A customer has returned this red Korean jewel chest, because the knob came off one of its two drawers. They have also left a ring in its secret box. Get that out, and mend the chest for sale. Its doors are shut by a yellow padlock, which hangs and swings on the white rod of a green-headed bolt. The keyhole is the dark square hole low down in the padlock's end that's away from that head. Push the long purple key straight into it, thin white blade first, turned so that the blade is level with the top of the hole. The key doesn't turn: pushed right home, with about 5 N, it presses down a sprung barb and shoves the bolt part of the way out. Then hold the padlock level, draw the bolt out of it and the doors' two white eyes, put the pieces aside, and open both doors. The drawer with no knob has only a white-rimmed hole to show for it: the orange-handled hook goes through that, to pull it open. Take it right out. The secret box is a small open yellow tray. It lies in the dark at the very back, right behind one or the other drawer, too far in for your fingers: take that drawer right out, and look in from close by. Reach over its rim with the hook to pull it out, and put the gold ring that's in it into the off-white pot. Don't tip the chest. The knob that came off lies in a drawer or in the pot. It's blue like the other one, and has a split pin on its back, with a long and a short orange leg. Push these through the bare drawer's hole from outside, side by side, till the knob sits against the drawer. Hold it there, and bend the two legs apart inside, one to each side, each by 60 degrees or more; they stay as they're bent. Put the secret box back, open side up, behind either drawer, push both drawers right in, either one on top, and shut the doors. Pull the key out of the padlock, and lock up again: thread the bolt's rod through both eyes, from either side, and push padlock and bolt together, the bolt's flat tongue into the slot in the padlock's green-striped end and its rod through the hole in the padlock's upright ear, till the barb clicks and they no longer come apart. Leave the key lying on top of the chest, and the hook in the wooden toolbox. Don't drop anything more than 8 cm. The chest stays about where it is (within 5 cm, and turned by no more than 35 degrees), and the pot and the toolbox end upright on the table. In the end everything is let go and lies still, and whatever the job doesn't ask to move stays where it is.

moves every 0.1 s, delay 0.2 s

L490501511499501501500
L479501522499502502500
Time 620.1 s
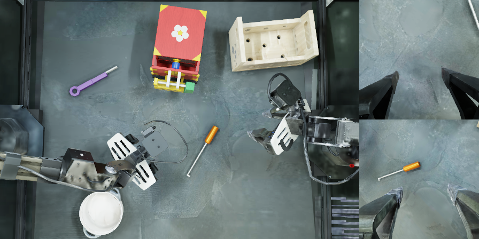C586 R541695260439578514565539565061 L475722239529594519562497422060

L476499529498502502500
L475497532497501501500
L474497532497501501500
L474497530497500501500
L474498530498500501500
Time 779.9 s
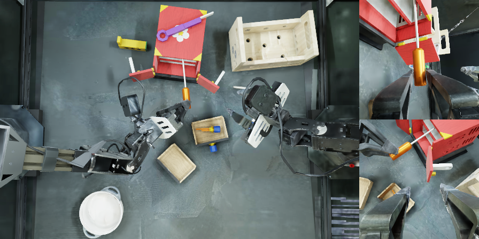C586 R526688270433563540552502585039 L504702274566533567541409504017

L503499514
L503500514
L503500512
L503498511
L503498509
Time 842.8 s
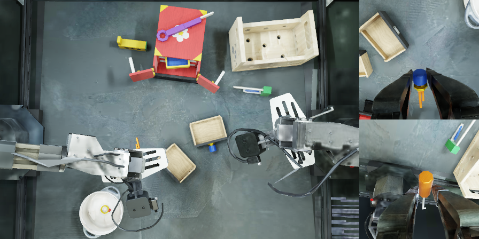C586 R558683255519598508470498595016 L470706238505600495403504477017

R511503532499503501490 L493504487500512501490
R513503540499505502490 L492505485500514501490
R510503530499505501490 L494504488500511500490
R510505529499504501490 L494505488500511501490
R510506532499503501490 L494505487500512501490
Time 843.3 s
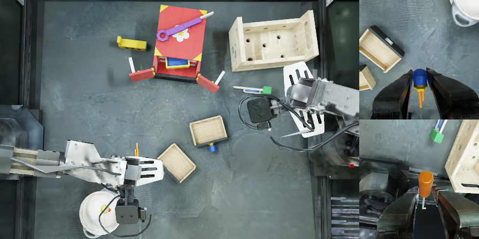C586 R563684271516599506478497597016 L467708234503600495400503496017

R513507540499504501490 L493507485500514501490
R510506529499504500490 L494507487500511501490
R508508529498504500490 L495509488500511501490
R508510533498502500490 L494511487500512502490
R511511541498504501490 L494513485501514502490
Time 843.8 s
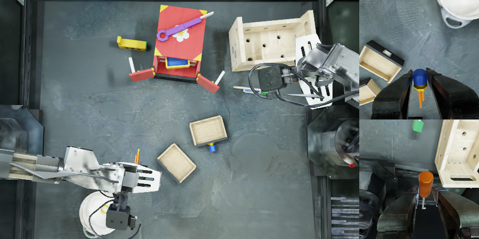C586 R567685283513599505481497598016 L466709232503600495401504511017

R507507531499504501490 L495511488501510502490
R505508530499503502490 L496512488501511502490
R504510534499502502490 L496514487501513502490
R508512541499504502490 L496516485501514502490
R506508532499503501490 L495513488500510502490
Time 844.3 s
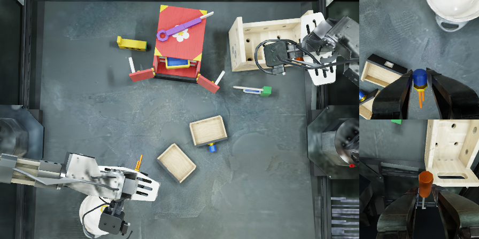C586 R571689295512599503485499599016 L466712229503600496404504528017

R505510531499503502490 L496514489500511503490
R506512534499502502490 L497516488501512503490
R508514540499503502490 L498518485501514503490
R507510531500503501490 L499514486500511502490
R502505518 L503517485500513501490
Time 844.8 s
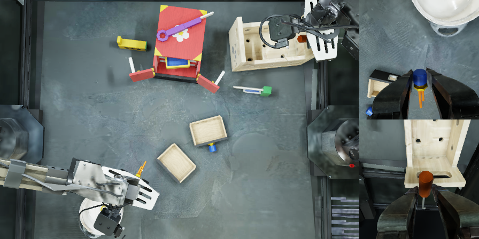C586 R574694309510600501488500599016 L466717226500600497410502544017

R499501509 L506519484501514501490
R498500506 L506519483501514501490
R498500505 L506517484500512501490
R499499505 L506514487500510500490
R499499504 L506512489500508500490
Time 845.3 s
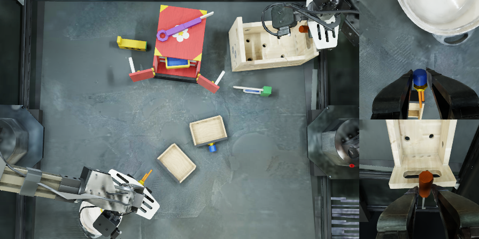C586 R575696315509600501491500600017 L468725221498600499421500562017

R499500503 L505510489500507500490
L504509490500506501490
L503508490500506501490
L503507491500505501490
L503507491500505500490
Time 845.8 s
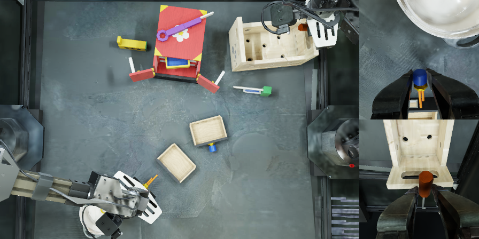C586 R575696316509600501490500600017 L470729219498600499427499568017

L503506491500504500490
L502503492500503500490
L501502493
L501501493
L500501494
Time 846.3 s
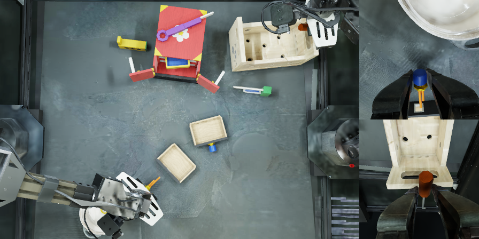C586 R575696316509600501490500600017 L471731218499600500430499571017

L500501494
L500501494
L500501495
L499500497
hold
hold
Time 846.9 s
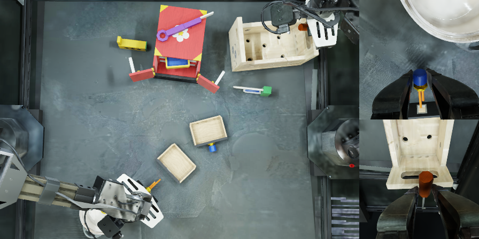C586 R575696316509600501490500600017 L472731217499600500431499572017

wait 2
R485485497500501498490
R470471494499501496490
R456465492499500495490
R450467491500499496490
R452476492
R455482493501499500490
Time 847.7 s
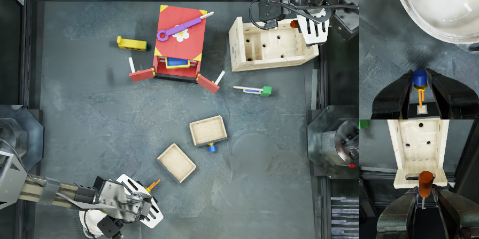C586 R565687315513599500493501600017 L472731217498600500431499572017

R463488495500499502490
R462492495500499505490
R459495495500499508490
R470497495500499506490
R478505495499499510490
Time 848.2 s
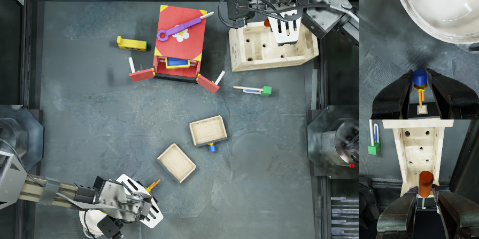C586 R548681313510599500493501600017 L472731217498600500431499572017

R484513496499500514490
R496522498499500518490
R510526499499500520490
R521526501499501521490
R526527501498501520490
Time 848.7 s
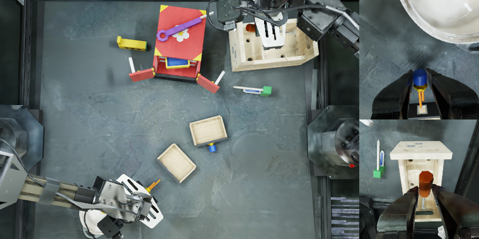C586 R541687311492600497491502600016 L472731217498600500431499572017

R526526500498501518490
R525526499498502517490
R522524498499502515490
R521523498499502514490
R505522497499502509490
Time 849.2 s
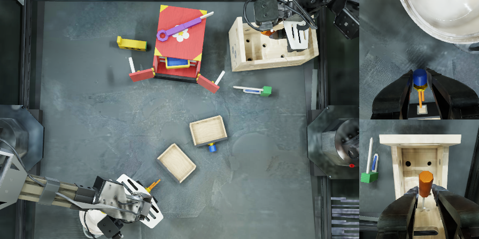C586 R553698313465594495489501599016 L472731217498600500431499572017

R490522495498502504490
R479525493
R476527491
R478529491
R482531492
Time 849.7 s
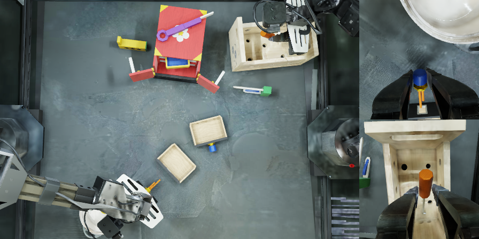C586 R553706314456590496492500600017 L472731217498600500431499572017

R486531492
R489529492
R493522493
R496520492
R497517492
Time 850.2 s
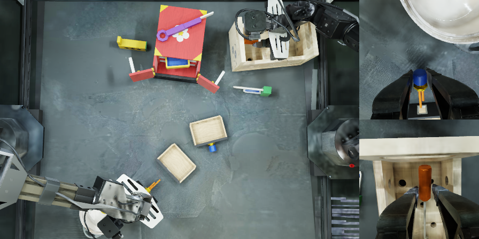C586 R545718314456590496492500600017 L472731217498600500431499572017

R497516492
R498513492
R498512491
R497512491
R497512491
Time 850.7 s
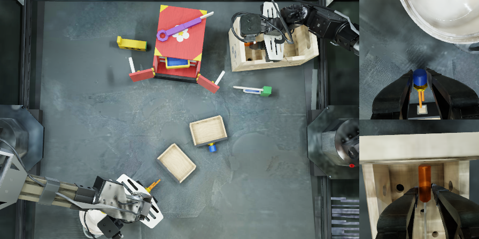C586 R544722314456590496493500600017 L472731217498600500431499572017

R497513490
R497509490
R497506490
R497505490
R497504490
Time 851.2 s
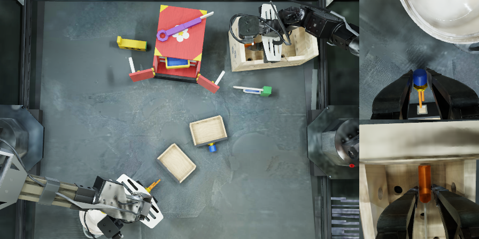C586 R544726314456590497493500600017 L472731217498600500431499572017

R497503490
R497503490
R498503491
R497501493
R498501495
R498501497
hold
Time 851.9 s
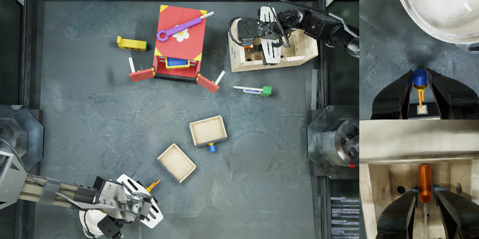C586 R544727313456590495492501600017 L472731217498600500431499572017

hold
hold
R500499500500500500514
R500500500500500500512
R500499501501500500510
R503500503
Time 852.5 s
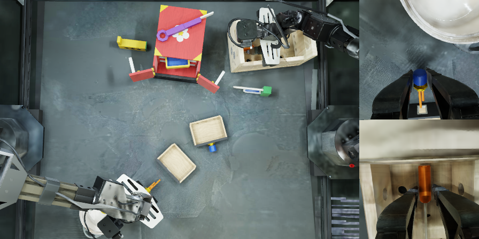C586 R543727312456590494491502600022 L472731217498600500431499572017

R504499504
R503500504
R503500503
R503499503
R502499503
R501499501
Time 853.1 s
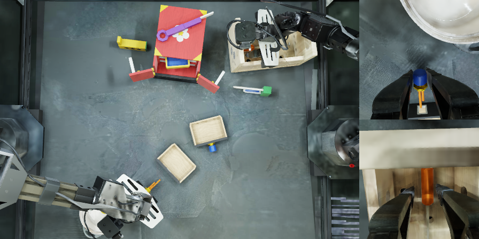C586 R543727311456590494491502600027 L472731217498600500431499572017

hold
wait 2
R505485501
R510472501
R512458501
R510452501
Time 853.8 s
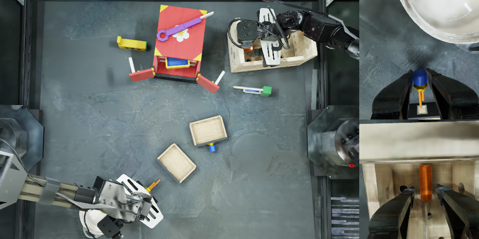C586 R544724311457590495491501600027 L472731217498600500431499572017

R506451497502497500500
R505454493503494499500
R504464483506489497500
R504472474507485496500
R501482466508481495500
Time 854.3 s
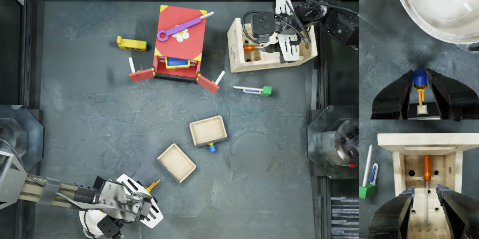C586 R550706309458591494488500599027 L472731217498600500431499572017

R500489461508479494500
R499496460508478493500
R497498461509478493500
R496501462509478493500
R495502463509478493500
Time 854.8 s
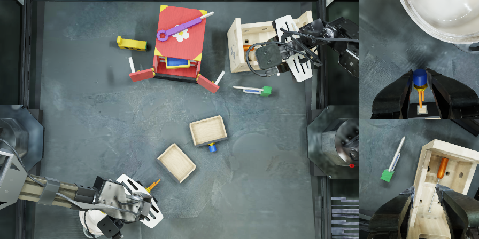C586 R552700294466594496462490592027 L472731217498600500431499572017

R493503464508479493500
R492505464508479493500
R490507465509479493500
R489508465509479493500
R487509466509479493500
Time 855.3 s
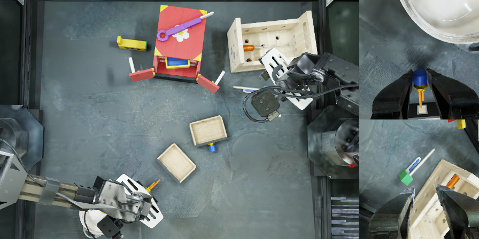C586 R552701278476597501434483573027 L472731217498600500431499572017

R487511467509479493500
R486513468509479493508
R484515468509479492508
R483516468509479492505
R481517469509478492500
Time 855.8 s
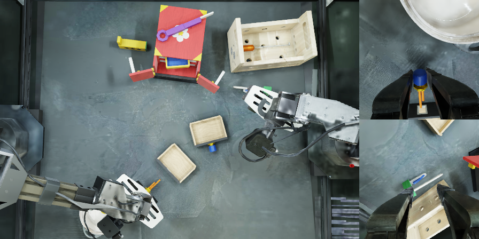C586 R548704264484598508414482547032 L472731217498600500431499572017

R476516470509478494500
R474516470509479494500
R473518470509479494500
R472519470510479494500
R471521471509480494500
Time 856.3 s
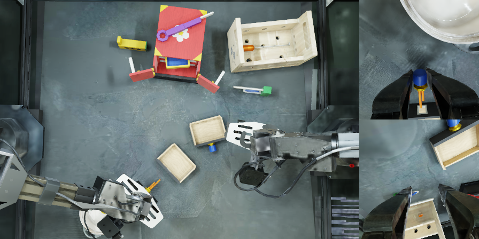C586 R543712253491598517402488516035 L472731217498600500431499572017

R472521475508482495500
R476518480506485496500
R479515484505488497500
R482512486504489498500
R484510488503491499500
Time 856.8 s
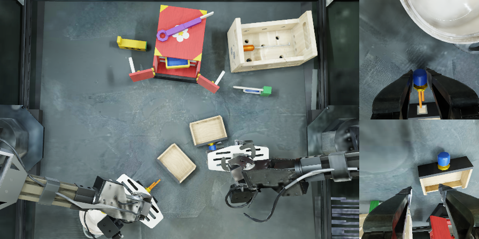C586 R533721244494596527401496490035 L472731217498600500431499572017

R487508489503492499500
R488507490503493499500
R489506490502494499500
R490506491502494499500
R490506491502494499500
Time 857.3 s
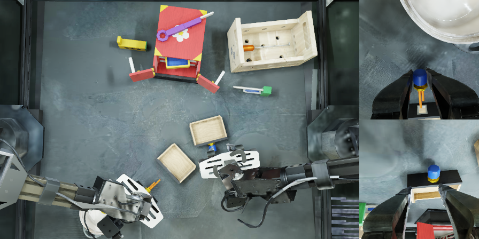C586 R530724242493595530402499482035 L472731217498600500431499572017

R490506491502494499500
R492503492501495500500
R494502494501497500500
R496501494
R496501494
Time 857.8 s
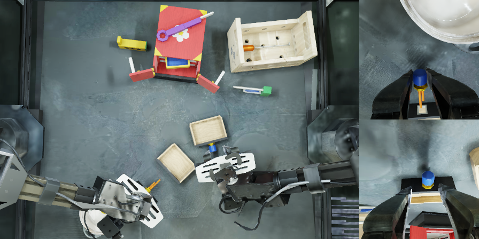C586 R528726240493595531402500478035 L472731217498600500431499572017

R496501495
R496501495
R497500496
R499500498
hold
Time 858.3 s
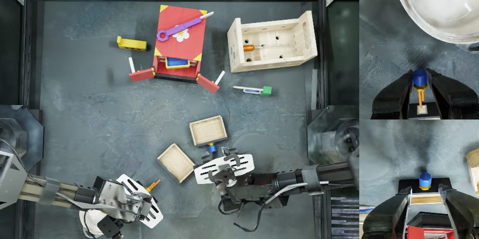C586 R527726239492595531403500476035 L472731217498600500431499572017

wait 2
R499505502
R499510503
R499512504
R499510505
R501507505
